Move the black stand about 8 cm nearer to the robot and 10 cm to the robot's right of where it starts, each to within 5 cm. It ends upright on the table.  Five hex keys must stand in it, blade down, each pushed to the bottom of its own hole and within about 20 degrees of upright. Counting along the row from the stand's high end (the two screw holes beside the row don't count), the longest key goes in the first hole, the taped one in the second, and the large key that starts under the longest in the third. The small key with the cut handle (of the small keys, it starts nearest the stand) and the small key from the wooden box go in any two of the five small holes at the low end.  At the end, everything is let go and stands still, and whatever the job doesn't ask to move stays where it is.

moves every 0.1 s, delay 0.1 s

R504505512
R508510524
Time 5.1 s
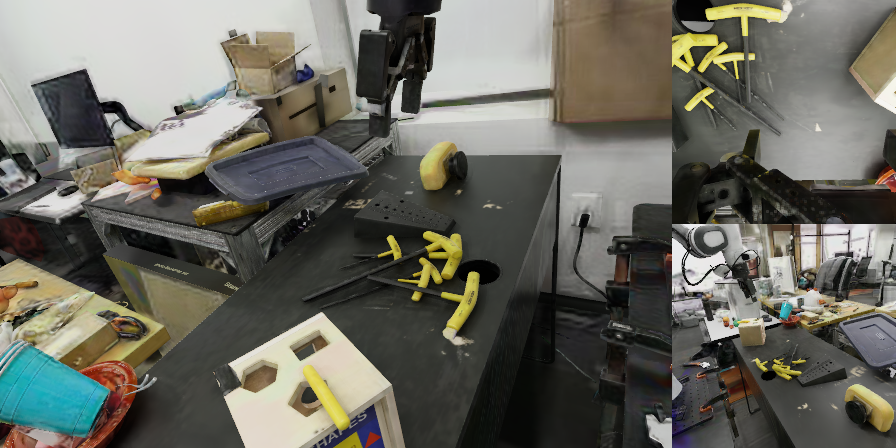C527 R512537368479598506452495413088e632434330

R515521545499501498500
R521531563499501496500
R524539574499501495500
R524545578499501495500
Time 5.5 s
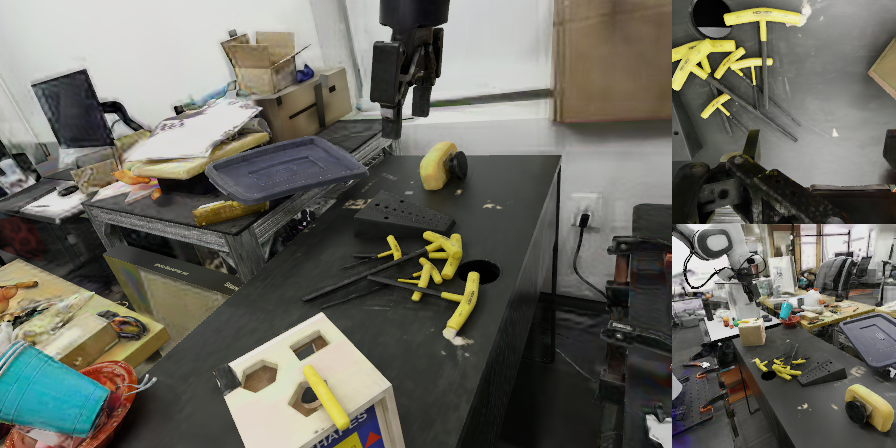C527 R516542379481598504450494414088e630434332

R522549577499500494494
R521550576499500494494
R518551575499500494493
R516553575500500494500
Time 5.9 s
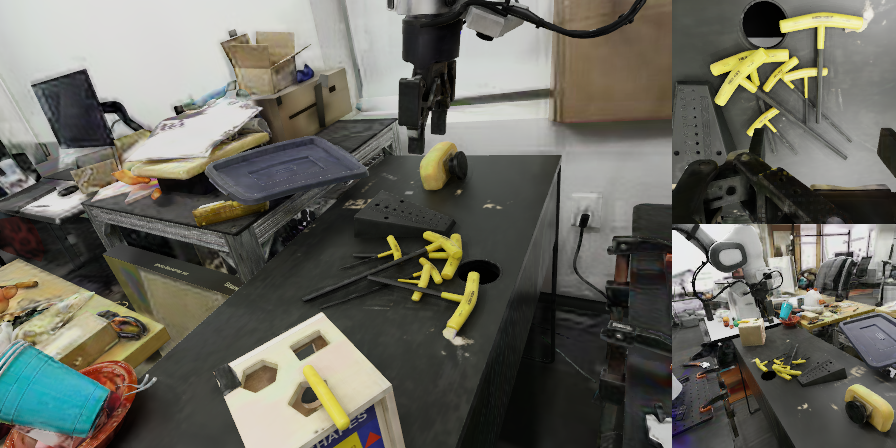C527 R525556400486599503447495415081e619434341

R515556573500500494500
R514560572499500494500
R513565569499501494500
R512568566499501494500
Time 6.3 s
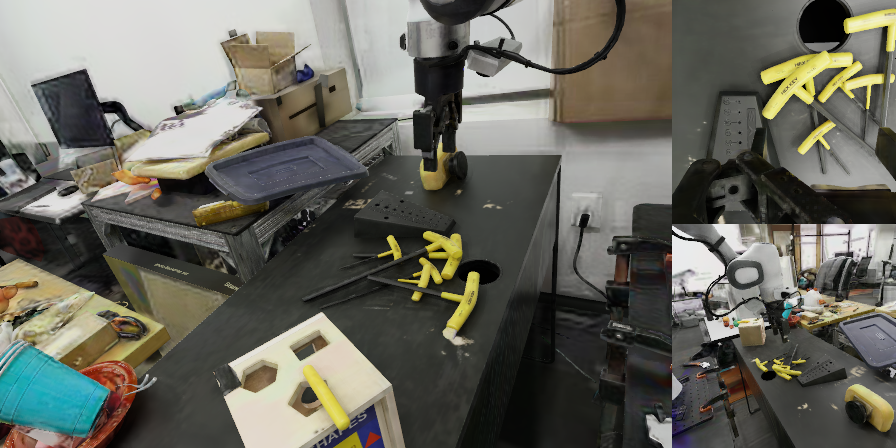C527 R532572419492600502446497416079e605437353

R509572559499501494494
R507573554498501494494
R502562540499500496495
R498551529
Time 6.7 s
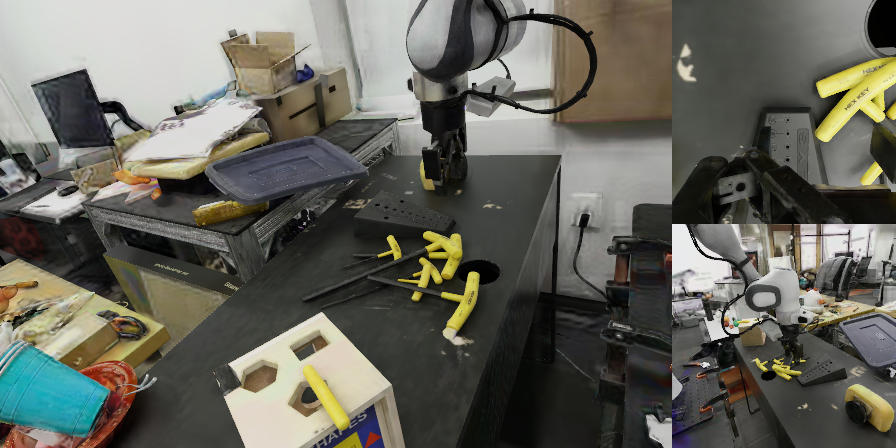C527 R537592433499600500444500417073e591445367

R494531519
R493514512
R493503509
R493497507
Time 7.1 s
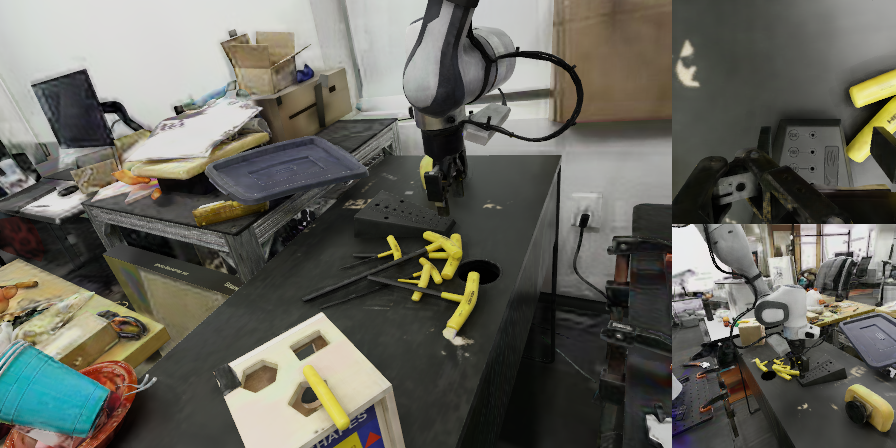C527 R538603437502600500444501417073e584452375

R494497506
R495497505
R497498504
R499499503
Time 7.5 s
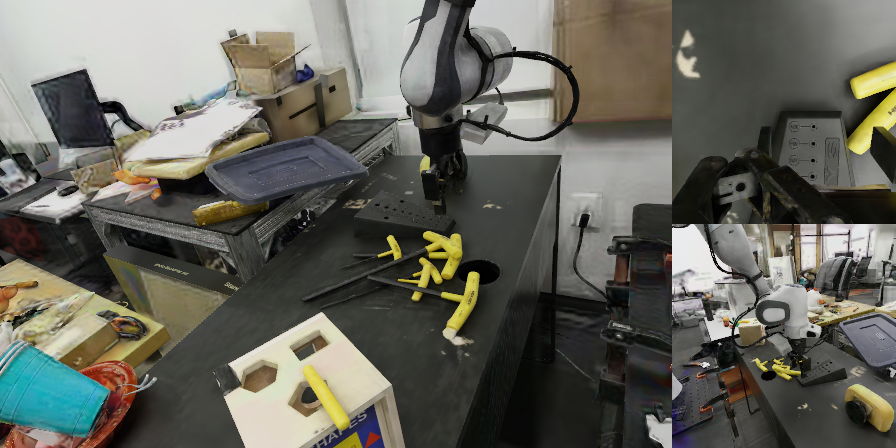C527 R537602438501600500444501417073e584453375

hold
hold
hold
hold
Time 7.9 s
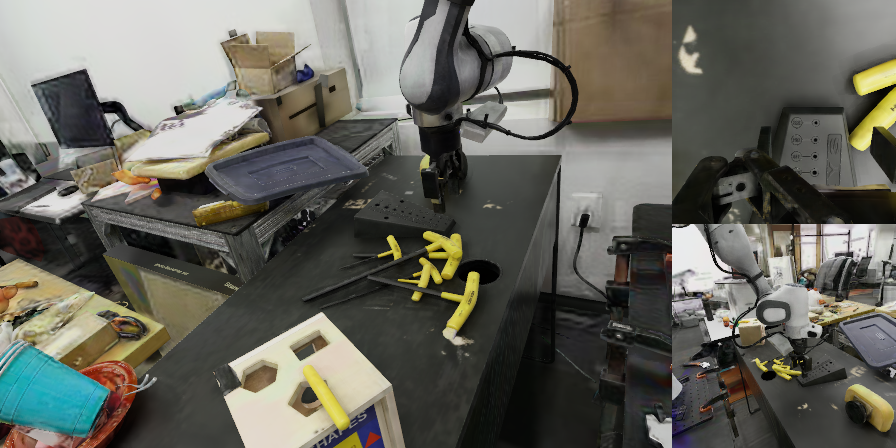C527 R536602439500600500444500417073e584453375

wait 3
R501510499
R502520498
R502527498
R502531499
R501528500
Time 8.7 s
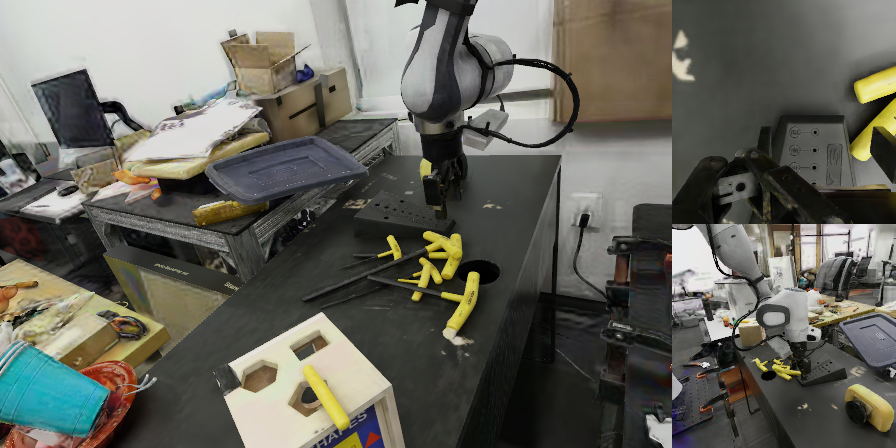C527 R537607438500600500444500417073e582455377

R500523502
R498518503
R498515503
R498511503
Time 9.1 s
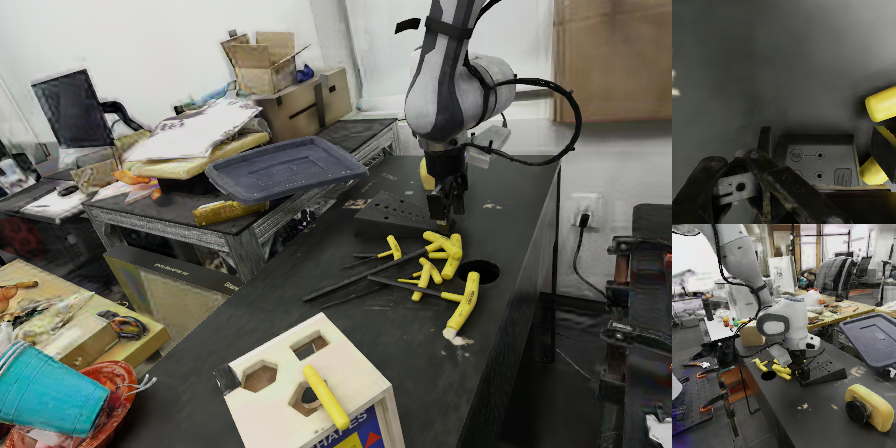C527 R538614437501600499444500417073e580459380

R498508503
R498505503
R498502503
R499501502
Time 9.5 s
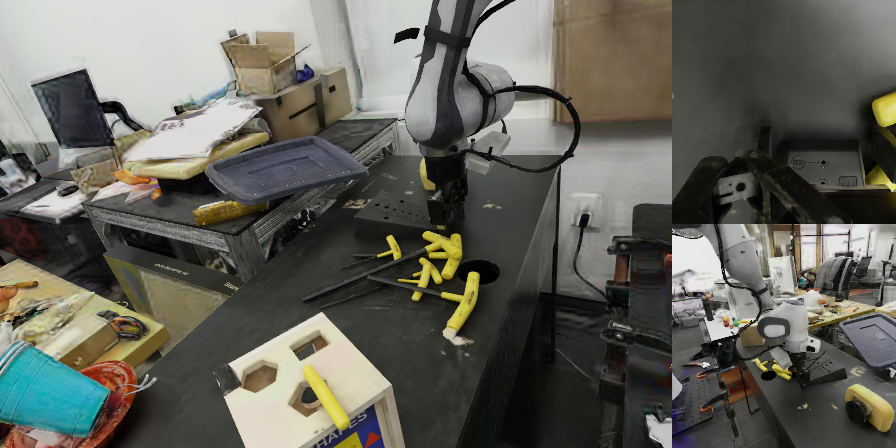C527 R537616438501600499444500417073e578460381

R499500502
R499500502500500500460
R499500501500500500460
R500500501500500500460
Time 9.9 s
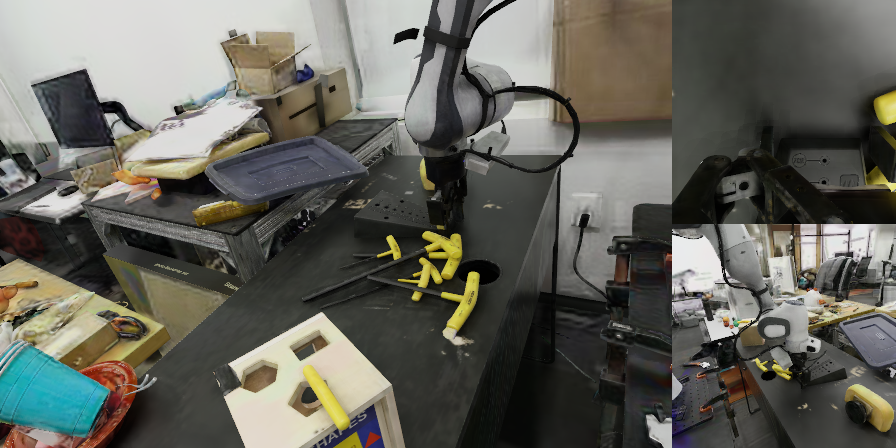C527 R537616438500600500444500417065e578461381

R500500500500500500460
R500500500500500500460
R500500500500500500460
R500500500500500500460
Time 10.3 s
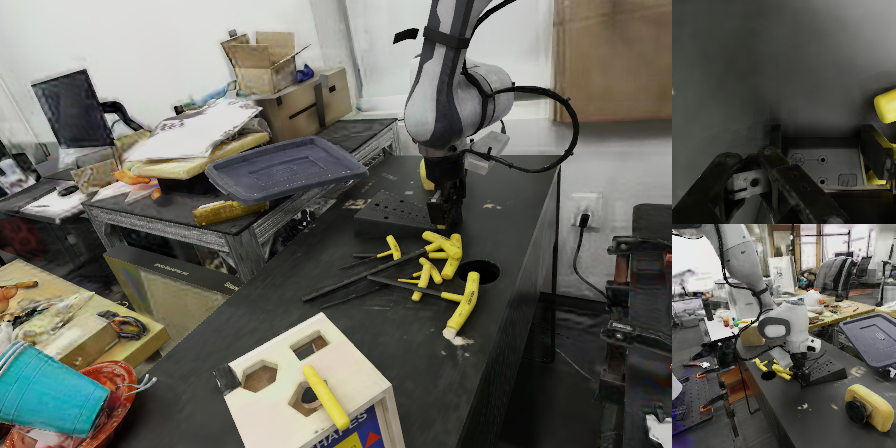C527 R537616438500600500444500417060e578461381

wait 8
R500495500
R500490500
R505487506500497500490
R510484512500494500490
R519485519500491500490
R526485523500488500490
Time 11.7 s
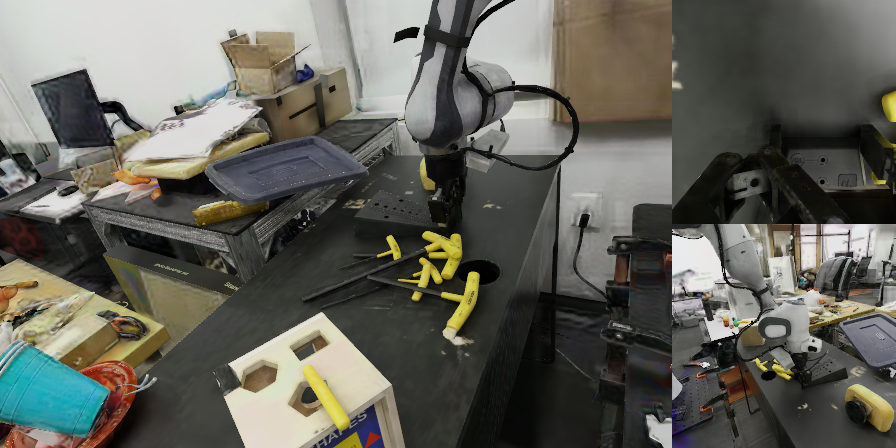C527 R538616440500600500447500415060e579461382

R532487522499487499490
R534488520499486499490
R535489517499486499490
R536489514499487499490
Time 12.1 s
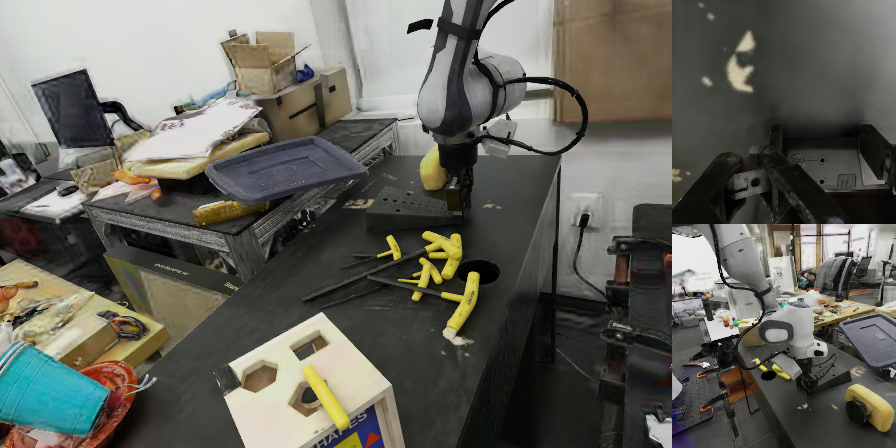C527 R547615448499600501457501410059e584461386

R537489511499487499490
R538489508499487499490
R537489505499488499490
R536488502499489499490
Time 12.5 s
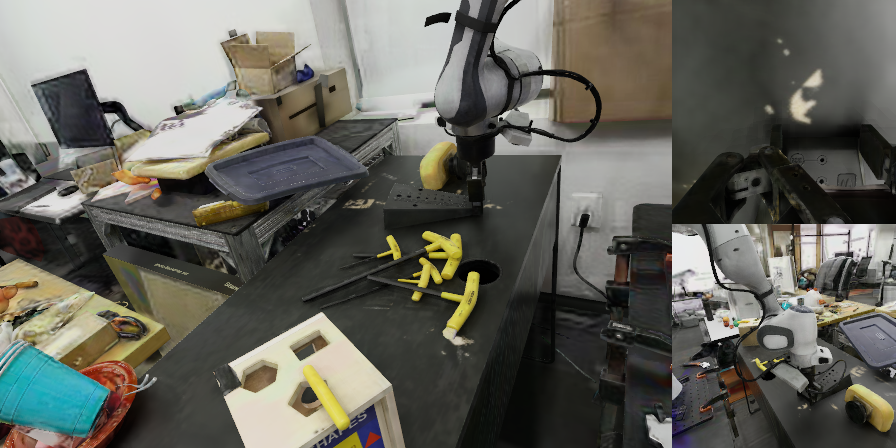C527 R557615454499600501468500405059e590460390

R532488498499491499490
R527488496499492499490
R523488494499493499490
R521488494499494499490
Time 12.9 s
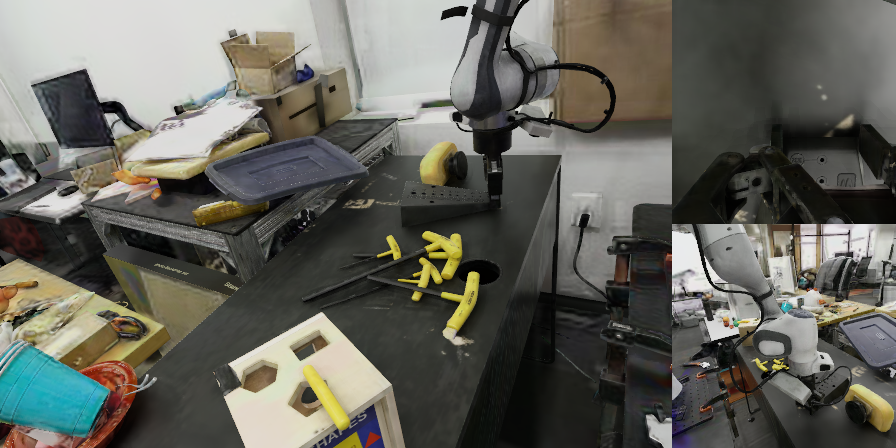C527 R565615457499600500476500403058e594460392

R515489493499495499490
R510489492500497498490
R506492491
R504495490
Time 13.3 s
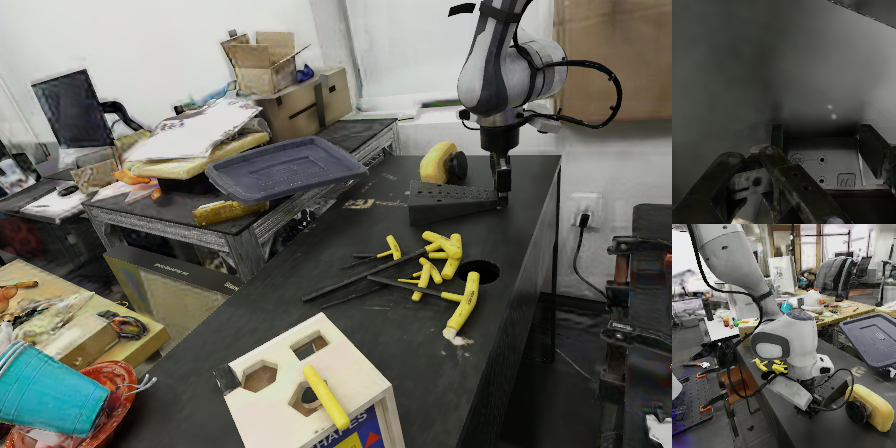C527 R569615458499600500479500402058e596460393

R504498490
R504501490
R504501491500499499516
R503500492500499499516
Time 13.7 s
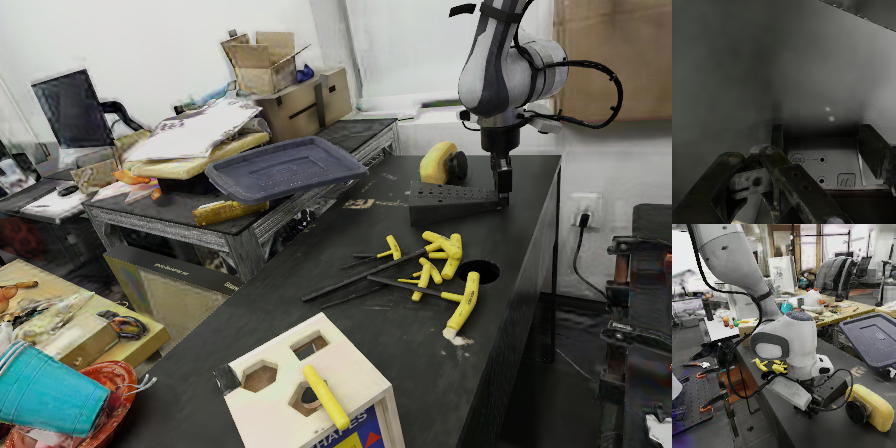C527 R569615457499600500480500402058e596460393

R503499493500499499516
R503499494500499499510
R503498495
R503498495
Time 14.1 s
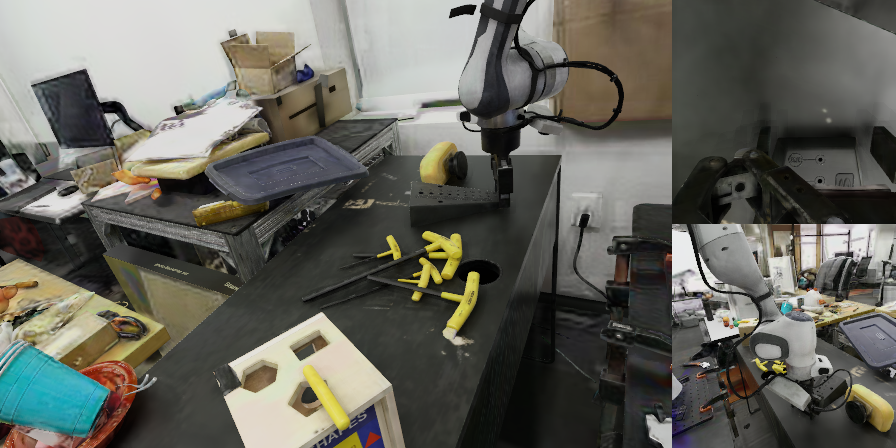C527 R569616457499600499480499402074e596460393

R503498495
R503497496
R502497498
R501496499
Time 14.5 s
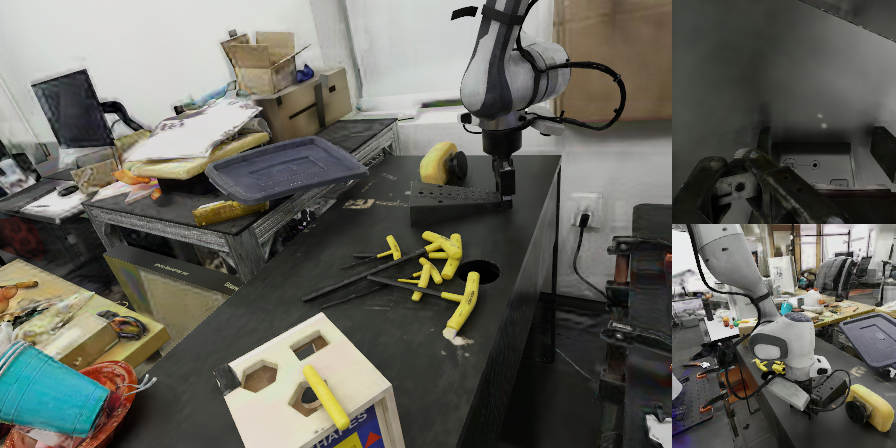C527 R570616456500600499481499402074e596460393

R500496500
R500496500
R500497499
hold
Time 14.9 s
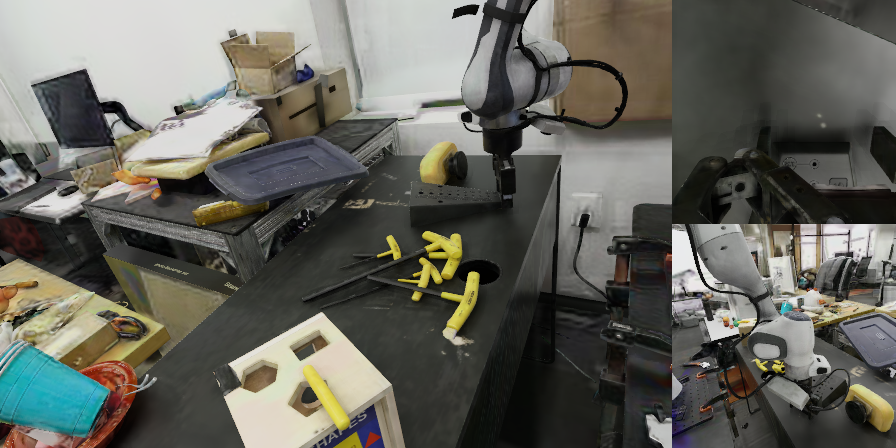C527 R570615456500600500481500402074e597459392

hold
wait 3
R499489500
R499476500
R492465495497512499500
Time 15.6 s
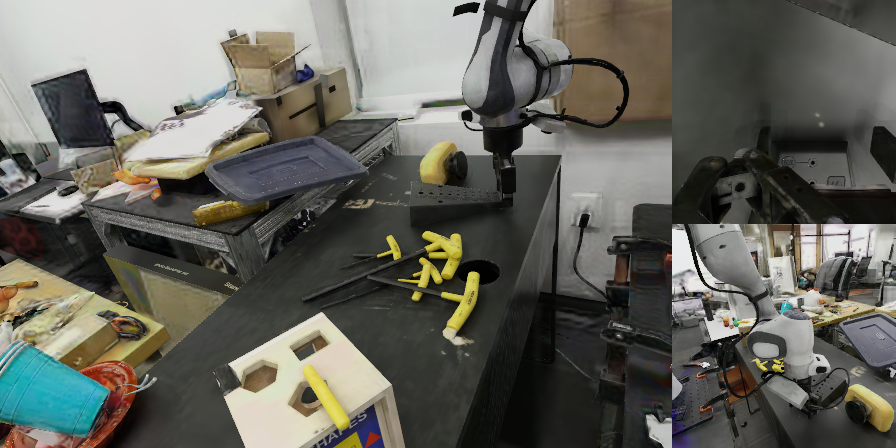C527 R570614456500600500480500402074e597458391

R485458488493523498500
R469455477489539497489
R455454469486551496489
R441459463485558496485
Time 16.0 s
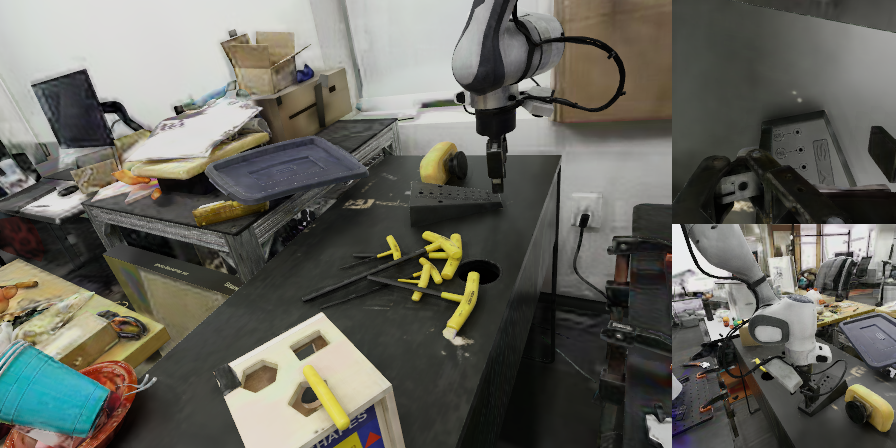C527 R565604453501600495456495410067e597453385

R432464460485561496494
R428471459485561497488
R426477458485560497494
R425483458485559498488
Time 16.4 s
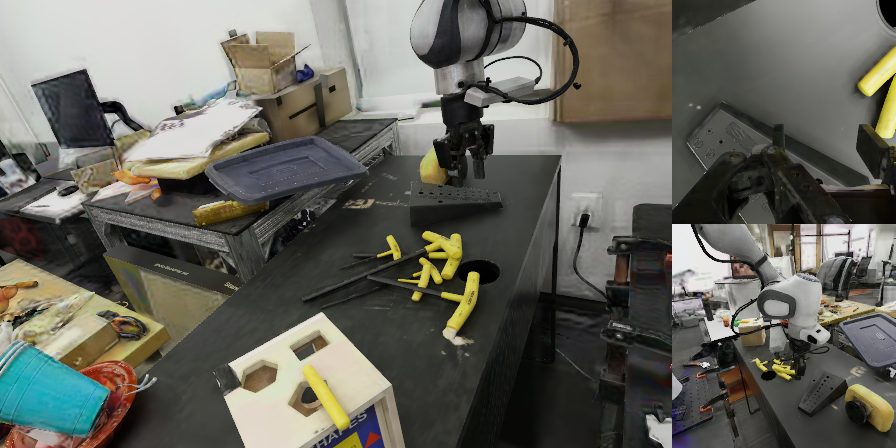C527 R543592438495598481409488460051e593449376

R424486458484558499493
R422491457482558501488
R421494456481559503494
R420500457479560505489
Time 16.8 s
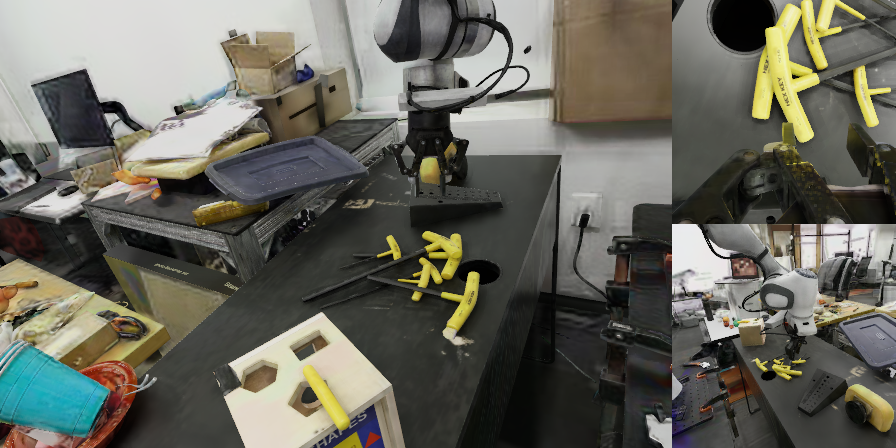C527 R524589427483595474402486513040e589448373

R420506460478560507494
R426516464476560508488
R432525467474560509493
R443532474474554509490
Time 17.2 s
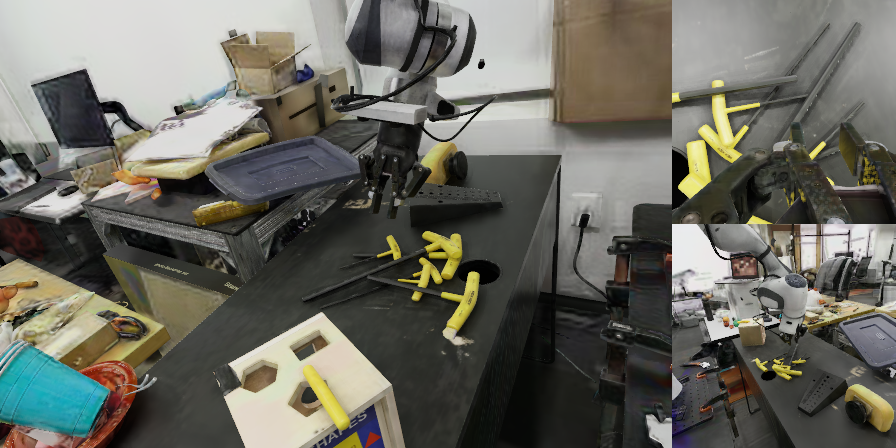C527 R501588413458586471429488569028e585450371

R452535480475548508500
R465536490483533506500
R473536500490520504500
R480527506496510503500
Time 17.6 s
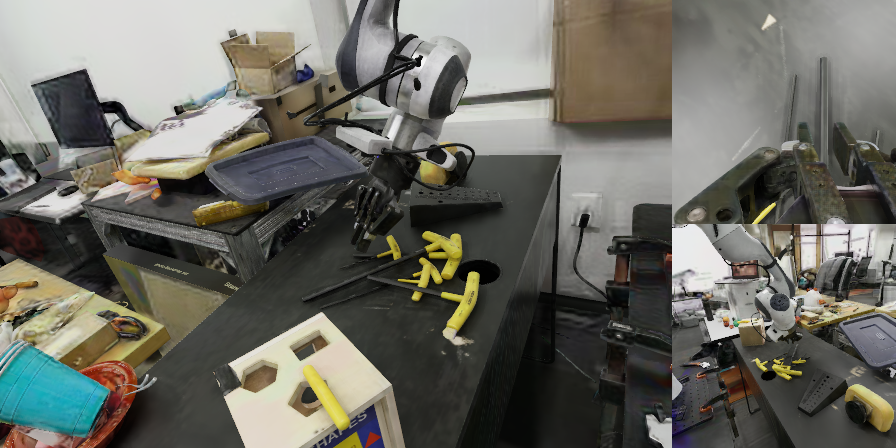C527 R489596404440576476466504594021e579455374

R484519509499505502500
R487512509500502502500
R489508508
R490506506
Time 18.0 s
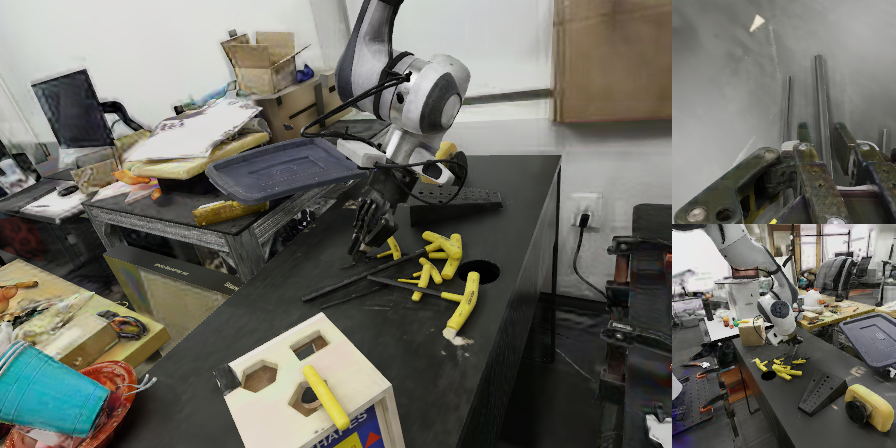C527 R487600405439575477471506596021e577458376

R491507505
R493507503
R495507503
R498505502
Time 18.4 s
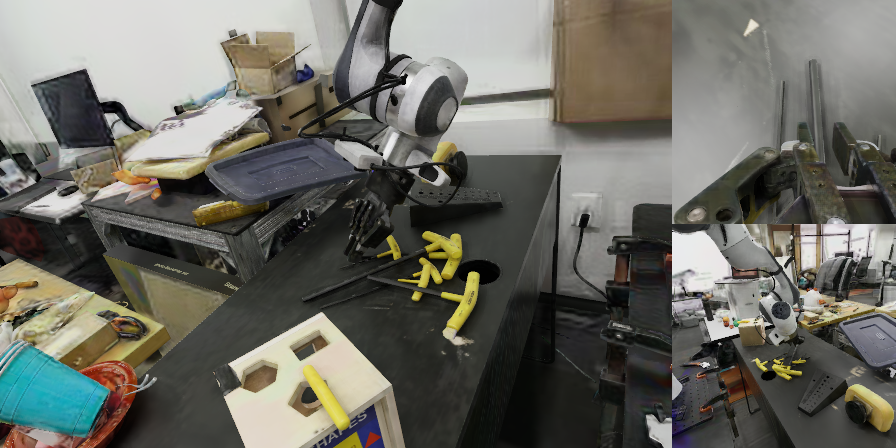C527 R485600406438575477472506596021e576459377

R499502501
hold
R500497500
R501497499
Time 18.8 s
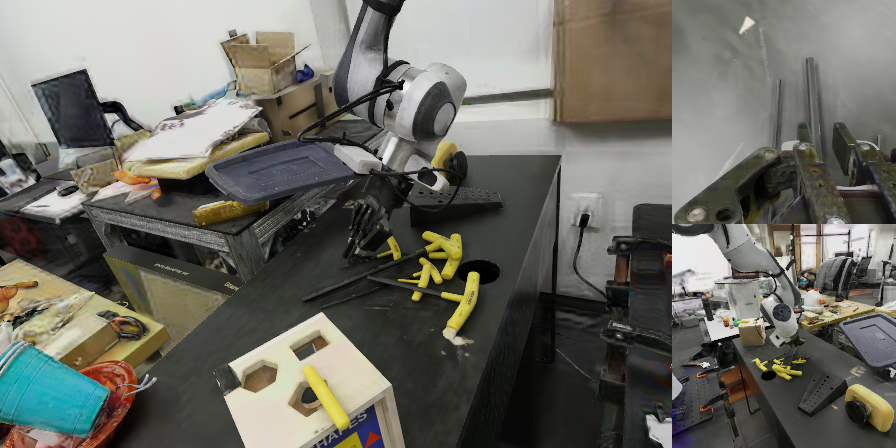C527 R485602406437574477472505596021e575461378

R501497499
R502498499
R502498499
R502498499
R502498499
R502498499
R500508500
R499518501500501500500
R497526501
R495533501
R492532501
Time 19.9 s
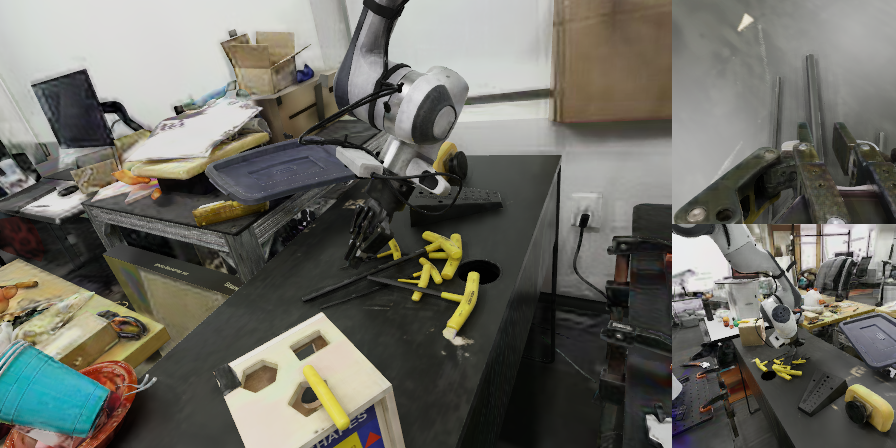C527 R485604406437574478472505596021e574462379

R489529501
R489523502
R491518502
R493515502
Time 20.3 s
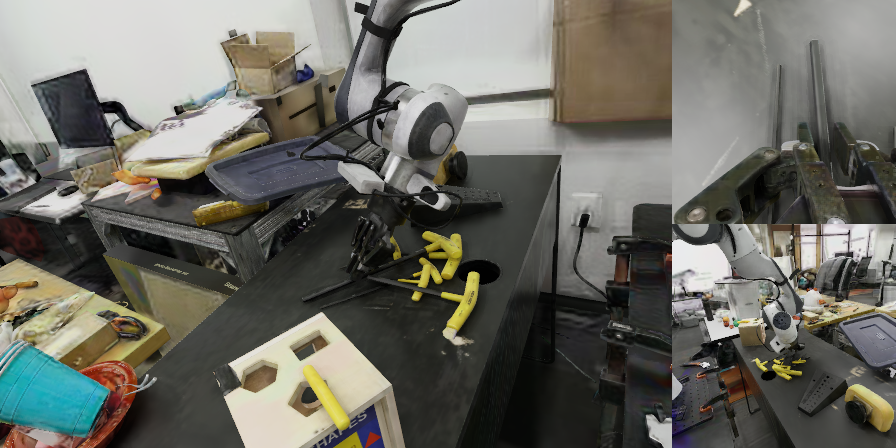C527 R484610406437574478472506596021e572466381

R494513502
R495512502
R496512502
R496511501
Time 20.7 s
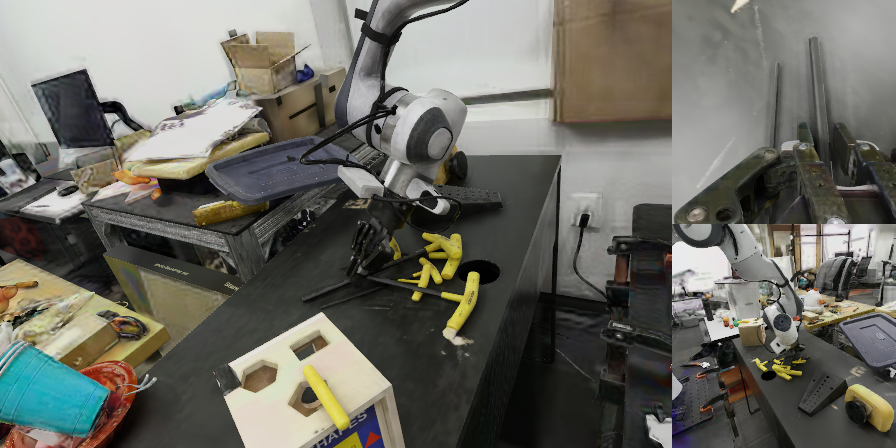C527 R484612406437574478473506596021e571468382

R496510501
R496509502
R496509502
R496509502
R496508501
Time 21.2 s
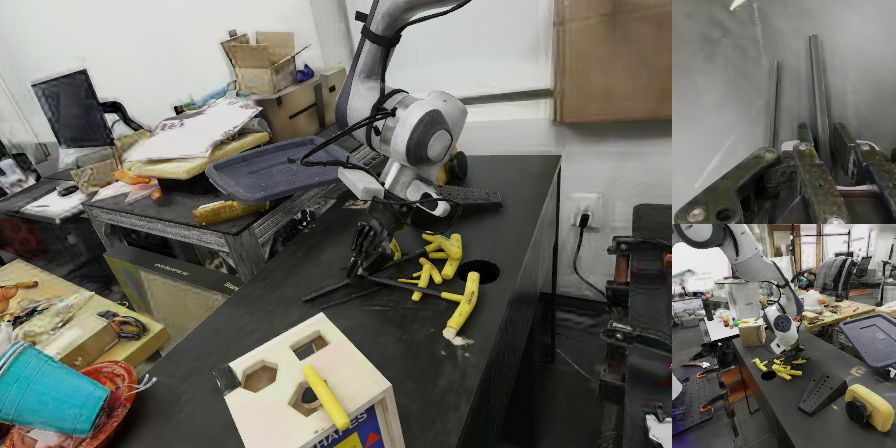C527 R484613406437574478473505596021e571468382

R497506500
R498504500
R500504499
R501504499
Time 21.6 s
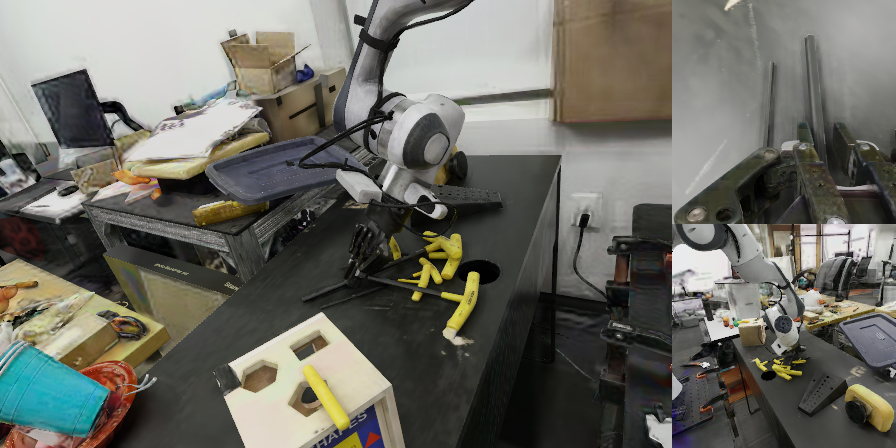C527 R482613407436574478473505596021e570470383

R502504499
R502504499
R502504499
R502504499
R502504499
R502504499
R502504499
R502501499
R502498499
R502498499
R502499498
R502499499500500499479
R502499499500500499479
R503499498499500499481
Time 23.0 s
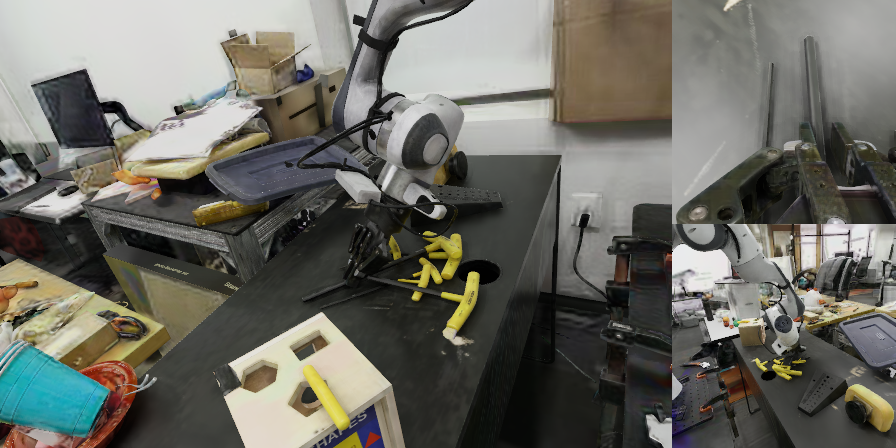C527 R482614407437574478473505596015e570470383

R503499498499500499490
R503499498499500499490
R503499498499500499490
R503499498
R503499498
R503499498
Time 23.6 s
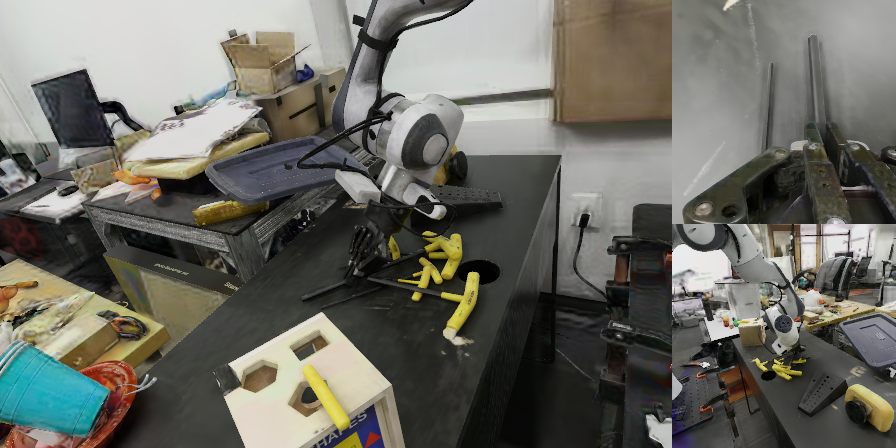C527 R482614407437574478473505596010e570470383

R503499498
R503499498
R503499498
R503499498
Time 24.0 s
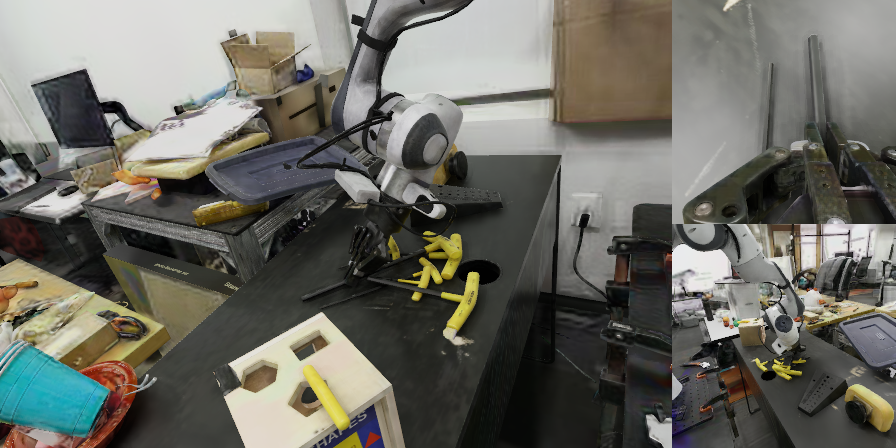C527 R482614407437575478473505596010e570470383

R503499498
R502499499
R502499499
hold
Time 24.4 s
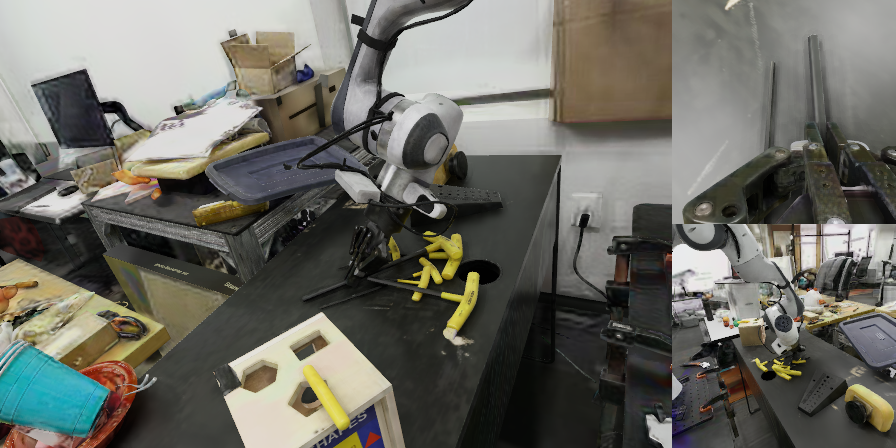C527 R482614406437575478473506596010e570469382

hold
hold
hold
hold
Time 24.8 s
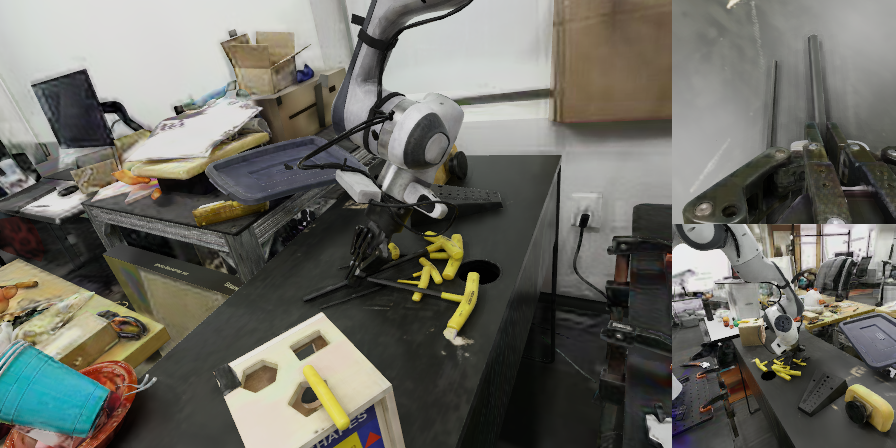C527 R483614406438575478473506596010e570469382

hold
R500486501
R500474502
R509457510501499502490
R516442519503497504490
R525433528513483514490
